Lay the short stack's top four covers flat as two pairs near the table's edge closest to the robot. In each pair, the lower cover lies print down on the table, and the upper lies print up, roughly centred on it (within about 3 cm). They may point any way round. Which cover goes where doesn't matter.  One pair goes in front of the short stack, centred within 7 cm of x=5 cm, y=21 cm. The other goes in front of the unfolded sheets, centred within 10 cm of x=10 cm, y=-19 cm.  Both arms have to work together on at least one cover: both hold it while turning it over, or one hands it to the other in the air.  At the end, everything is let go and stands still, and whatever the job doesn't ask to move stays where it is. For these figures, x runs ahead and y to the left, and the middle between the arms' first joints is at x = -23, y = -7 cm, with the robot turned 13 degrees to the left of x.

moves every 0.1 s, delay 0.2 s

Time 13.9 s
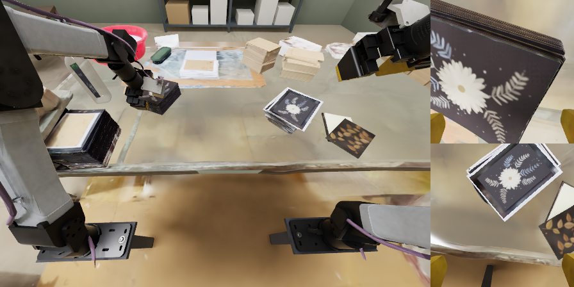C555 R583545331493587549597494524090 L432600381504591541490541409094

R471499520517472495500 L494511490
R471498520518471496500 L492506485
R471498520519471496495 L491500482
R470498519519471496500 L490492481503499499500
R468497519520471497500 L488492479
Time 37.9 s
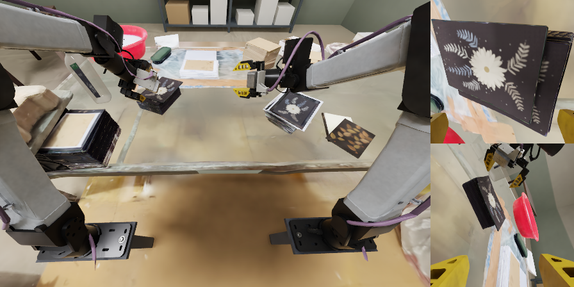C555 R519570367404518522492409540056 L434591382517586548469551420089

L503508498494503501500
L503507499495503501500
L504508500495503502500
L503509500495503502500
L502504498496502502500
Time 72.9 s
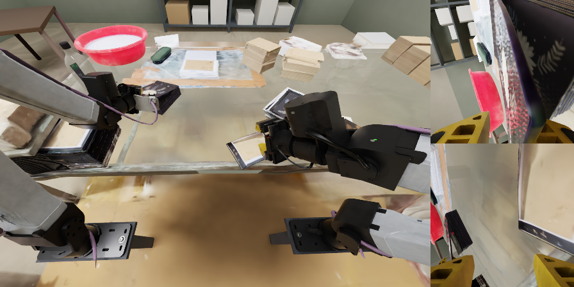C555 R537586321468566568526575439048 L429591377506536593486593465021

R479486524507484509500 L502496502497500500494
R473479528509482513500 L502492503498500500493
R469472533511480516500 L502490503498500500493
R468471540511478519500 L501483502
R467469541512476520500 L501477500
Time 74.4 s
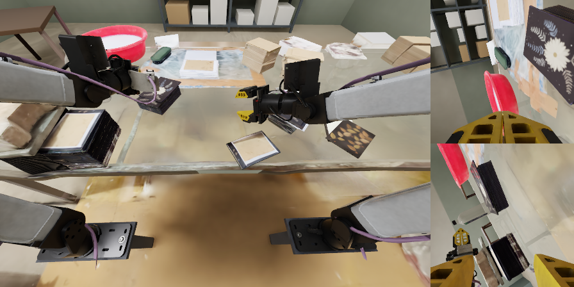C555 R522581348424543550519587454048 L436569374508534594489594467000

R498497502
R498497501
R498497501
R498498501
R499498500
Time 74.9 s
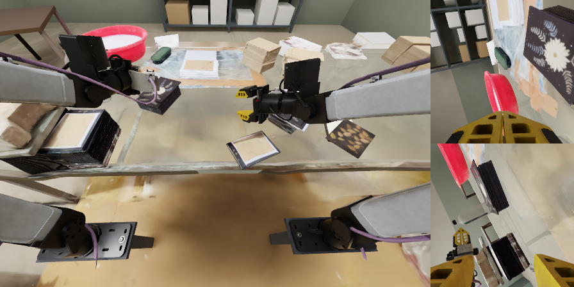C555 R522580348424542549519587455048 L437569374509534594488594467000

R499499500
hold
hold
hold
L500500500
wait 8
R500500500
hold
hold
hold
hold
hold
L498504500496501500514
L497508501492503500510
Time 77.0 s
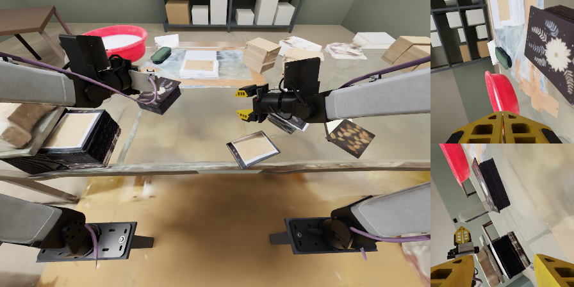C555 R521580348423542549519587455048 L437568374508533594488594468000

L495514502486506500523
L493520502481508500514
L491529501476509500525
L493538498472511501518
L495543495470512502526
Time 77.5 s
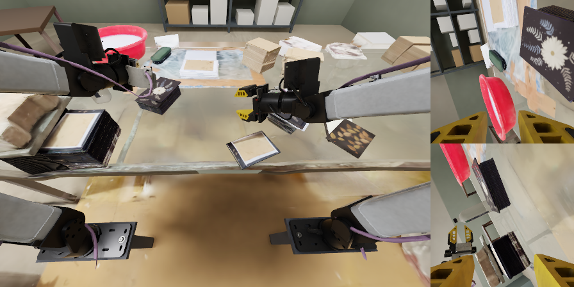C555 R521580348423541549519587455048 L435568376512544589486590458033

L495543493469512502517
L495543491469512503526
L494542489469512503518
L496546490469510504522
L498548491469509504513
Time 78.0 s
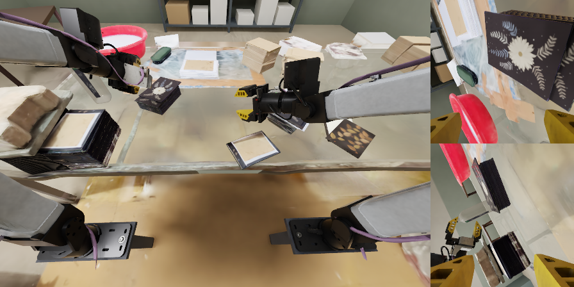C555 R521580348423541549519587455048 L431577379518569571476573436076

L500541489475507503507
L502538489479505502500
L503533490483503501500
L504529497486502501500
L503528498487501502500
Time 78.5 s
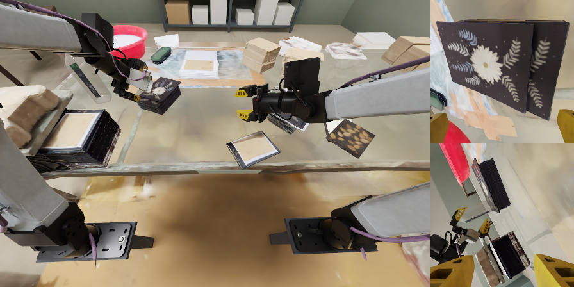C555 R521580348423541549519587455048 L431588381518584551468554422089

L503523495489501501500
L503521494490501501500
L503520494491501501500
L503520496491501501500
L503520496492501501500
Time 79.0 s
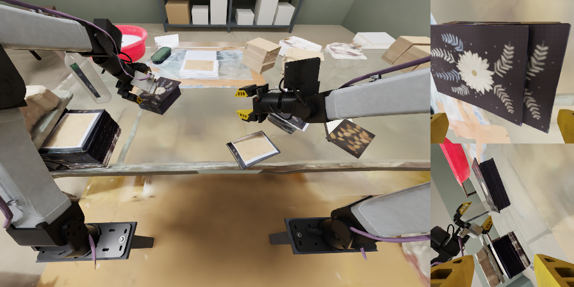C555 R521580348423541549519587455048 L431592382517588545467548419089

L502516493492501500500
L501511491493500500500
L501509491494500500500
L501509492495500500500
L501509492495501500500
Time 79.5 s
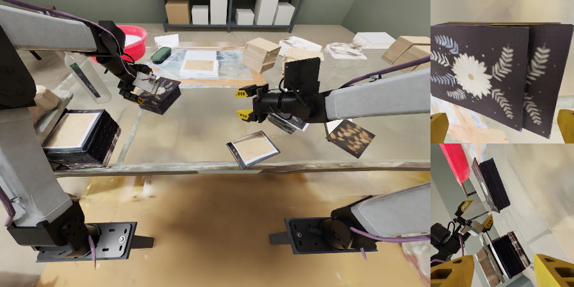C555 R521580348423542549519587455048 L431593383516589543466546418089

L501509493495501499500
L502509493495501499500
L502509493495501499500
L502509494496500499500
L502508496497500499500
L501506497
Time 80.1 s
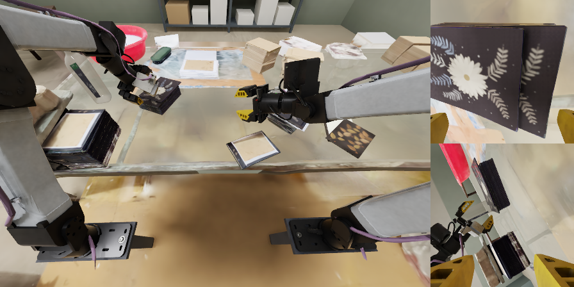C555 R521580348423542549519587455048 L431594382515590541466544417089

L502505498
L502503499
L501501499
hold
hold
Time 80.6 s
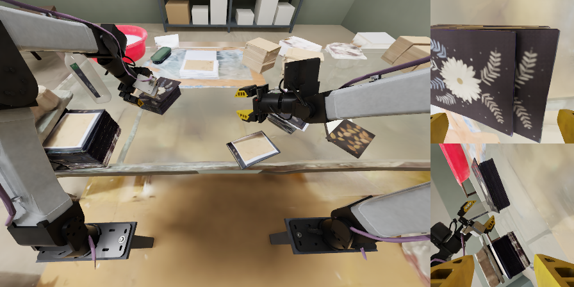C555 R521580348423542549519587455048 L431596381515591539466542416089

hold
hold
hold
L501511500
L501521500
L501526500
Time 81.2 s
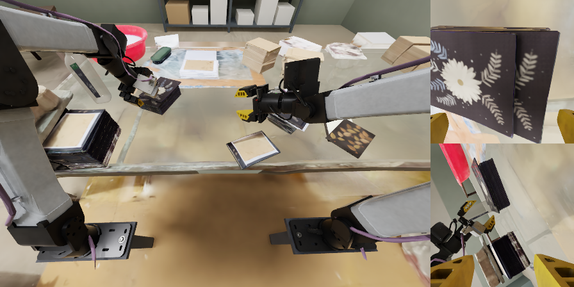C555 R521580348423542549519587455048 L432596381516591539466542416089

L500526502
L500520505
L500515506
L499510504
L498508500
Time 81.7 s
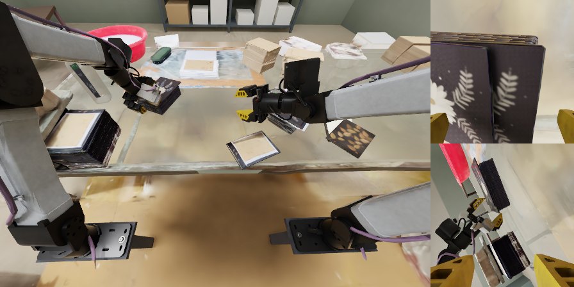C555 R521580348423542549519587455048 L432605380516591537466541415089

L495505493
L493502488
L491502479
L489501474
L486500472497500501500
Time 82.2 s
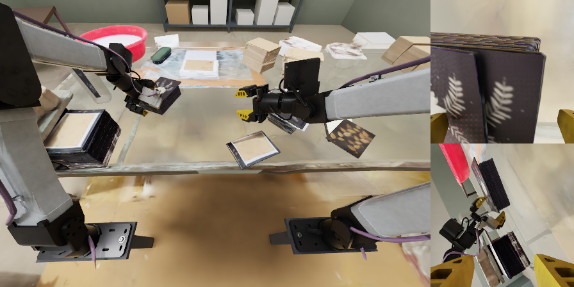C555 R521580348423542549519587455048 L432607379517589542466545417089

L484500472497500501500
L484500472497500502500
L484500471497500502500
L484500471497499502500
L483500472497499502500
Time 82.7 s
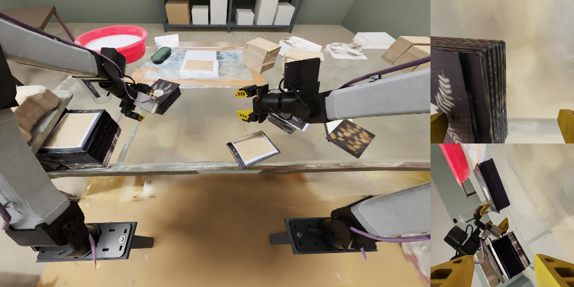C555 R521580348423542549519587455048 L430607371518589541465545418090

L486498478497499502500
L488497483498499502500
L490492488498499502500
L491486489
L492478492
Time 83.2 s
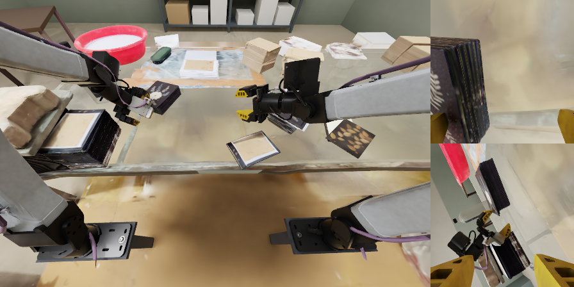C555 R521580348423542549519587455048 L427607366518590540465544417090

L492471494
L493457501
L494444508504499501500
L500448521508499500500
L506458529511499499500
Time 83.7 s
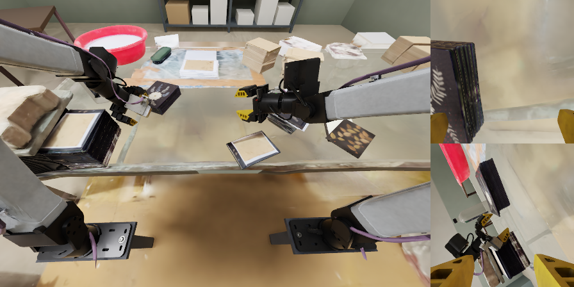C555 R521580348423542549519587455048 L427601364518591536465541415090

L510472531510499498500
L508483523507499498500
L507498520502499499500
L504508517498498500500
L504511517497498501500
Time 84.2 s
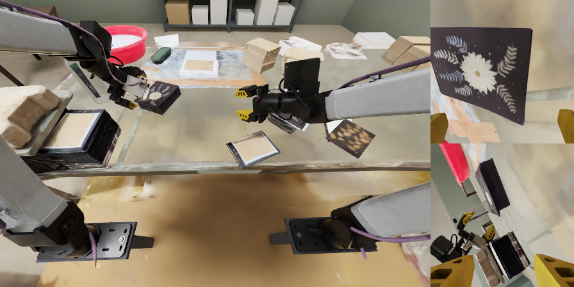C555 R521580348423542549519587455048 L430591373519587545466549420090

L503510513497498502500
L500504508498498502500
L498501507498498503500
L496501507498498503500
L497503508498498504500
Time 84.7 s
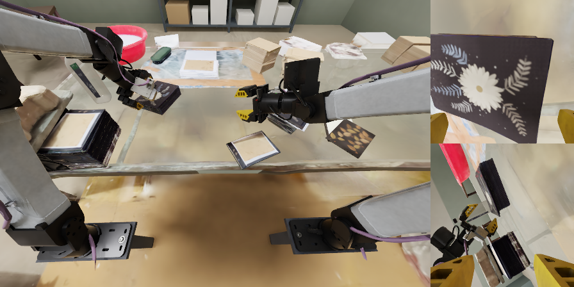C555 R521580348423542549519587455048 L432596377520589540465545418090

L497505506498498504500
L496500503498498503500
L495494501499497503500
L494492502500497503500
L494493502501497502500
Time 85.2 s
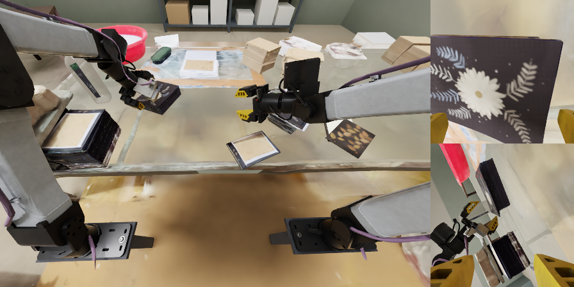C555 R521580348423542549519587455048 L433597379519591538465542416090

L495494503501498502500
L495494503501498502500
L495494503501498502500
L495494503502498502500
L495494503502498502500
L496496502
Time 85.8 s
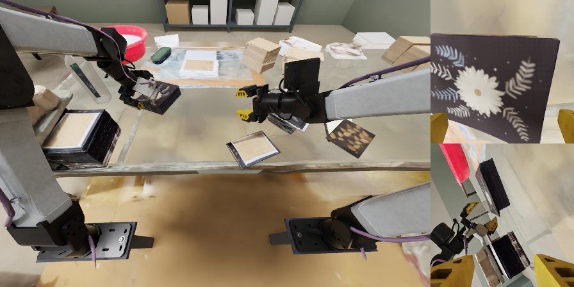C555 R521580348423542549519587455048 L432597379518591537465541416090

L498495502
L499495502
L500495502
L500495502
L500496502
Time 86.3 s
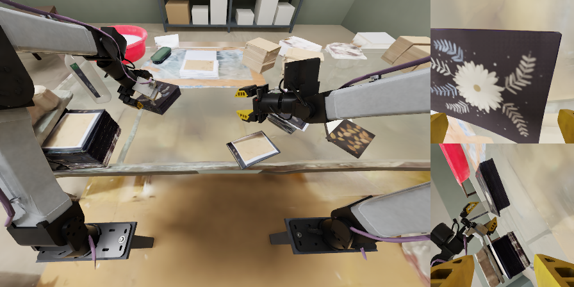C555 R521580348423542549519587455048 L431597379516591537465541415090

L500496502
L501496501
L501496501
L500497501
L500497501
L500497501
L501497500
L500497500
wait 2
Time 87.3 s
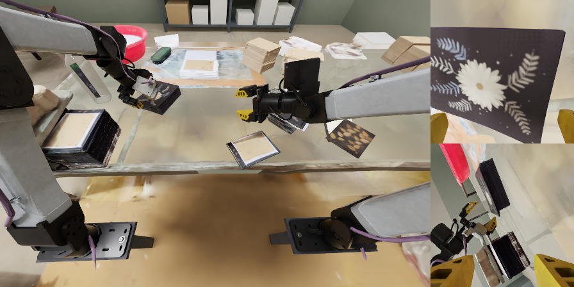C555 R521580348423542549519587455048 L431596379516591539466542416090

hold
hold
L502511499
L504521497499501500500
L504528496
L503532494
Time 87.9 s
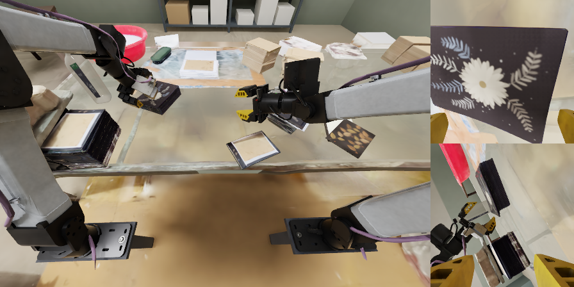C555 R521580348423542549519587455048 L431596380516590540466543417090

L503530496
L502529498
L501528495
L500528491496501500500
L497527483496501500500
